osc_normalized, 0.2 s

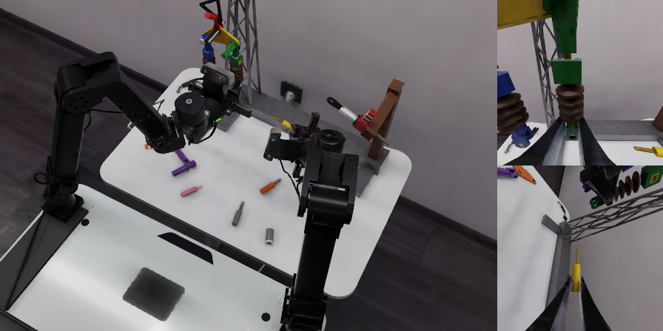R 397 -88 175, 63 72 -29, 45 -2 89, 11. L 418 76 239, 100 -6 2, -6 -100 1, 17. Camera -399 -397 1233, 51 27 -82, 48 -88 0

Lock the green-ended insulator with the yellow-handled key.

[0.030, 0.148, 0.187, -0.030, -0.205, 0.089, 1.00, 0.000, 0.000, 0.000, 0.000, 0.000, 0.000, 1.00]
